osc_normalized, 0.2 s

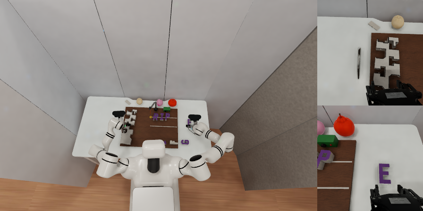R 412 -304 70, 42 0 -91, -1 -100 0, 54. L 386 267 107, 35 2 -94, 7 -100 0, 61. Camera -140 -18 1452, 48 0 -88, 3 -100 1

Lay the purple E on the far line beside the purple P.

[0.005, -0.003, 0.004, -0.002, -0.002, 0.003, -0.75, 0.000, 0.000, 0.000, 0.000, 0.000, 0.000, -1.00]
